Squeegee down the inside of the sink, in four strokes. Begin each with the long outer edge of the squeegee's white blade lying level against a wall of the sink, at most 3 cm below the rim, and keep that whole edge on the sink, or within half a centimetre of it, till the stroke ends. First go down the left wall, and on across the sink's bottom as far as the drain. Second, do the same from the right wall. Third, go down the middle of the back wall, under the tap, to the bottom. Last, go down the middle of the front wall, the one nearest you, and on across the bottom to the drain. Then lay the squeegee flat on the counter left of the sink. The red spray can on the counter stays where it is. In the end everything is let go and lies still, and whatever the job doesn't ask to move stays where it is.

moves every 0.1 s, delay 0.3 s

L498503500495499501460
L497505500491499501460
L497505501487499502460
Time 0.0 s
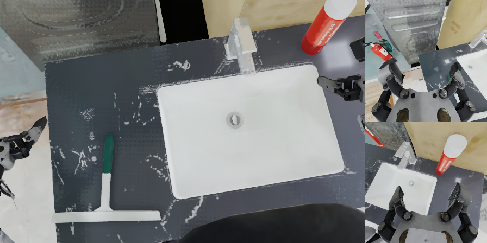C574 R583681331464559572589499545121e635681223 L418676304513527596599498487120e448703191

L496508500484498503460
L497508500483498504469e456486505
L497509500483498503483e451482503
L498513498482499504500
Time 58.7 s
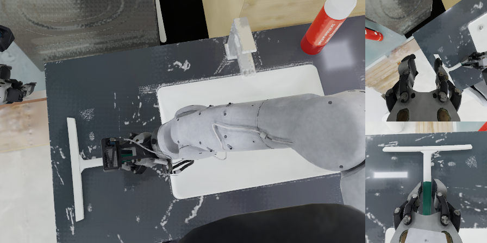C574 R461729288426567489485499599033e558627281 L416686321518586547594500465044e391639214

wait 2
R502486500
R503471500
R509454502
R516446502
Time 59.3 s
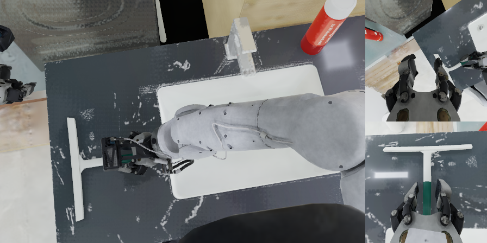C574 R462729288426567489485500599045e559625281 L416686321518586547594500465044e391639214

R522451504e538469496
R524460504e540478496
R514479501
R504492500
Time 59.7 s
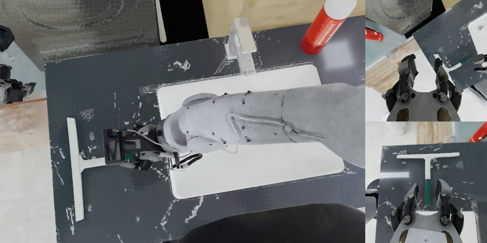C574 R467712288427567489485500599045e566614280 L416686321518586547594500465044e391639214

R500499498
hold
hold
hold
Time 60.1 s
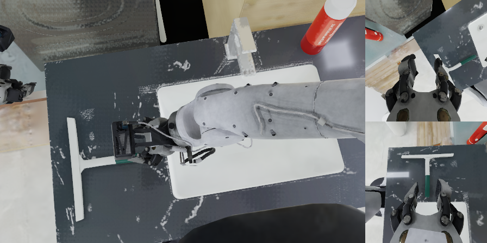C574 R471705289426567489485500599045e575609279 L416686321518586547594500465044e391639214

hold
hold
hold
hold
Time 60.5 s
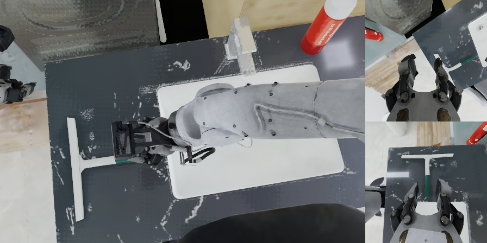C574 R471704289426567489485500599045e575609279 L416686321518586547594500465044e391639214

hold
hold
hold
hold
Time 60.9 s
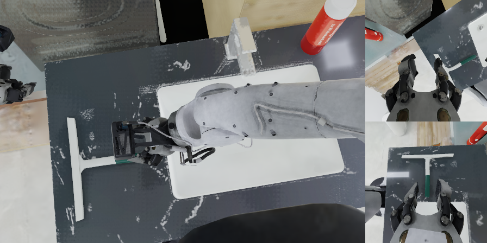C574 R471704289426567489485500599045e575609279 L416686321518586547594500465044e391639214

hold
hold
hold
hold
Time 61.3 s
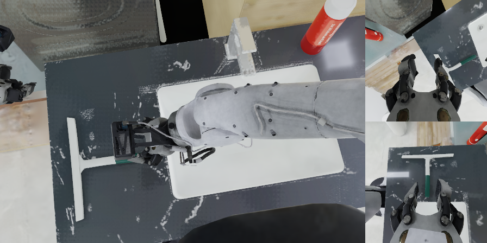C574 R471704289426567489485500599045e575609279 L416686321518586547594500465044e391639214

done
